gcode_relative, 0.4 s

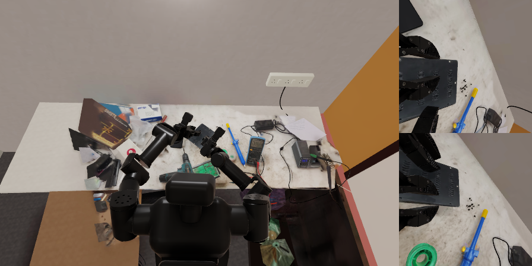R 567 -108 71, 64 -10 -76, -51 -79 -33, 22. L 637 -21 70, 50 -53 -69, -65 -76 11, 38. Camera -133 -11 1322, 51 -2 -86, 0 -100 2

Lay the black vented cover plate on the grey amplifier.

T1 G91 G1 X-0.2 Y0.1 Z4.4 A0.0 B0.0 C0.0 S21.9
T2 G91 G1 X0.0 Y-0.1 Z4.6 A0.0 B0.0 C0.0 S36.1
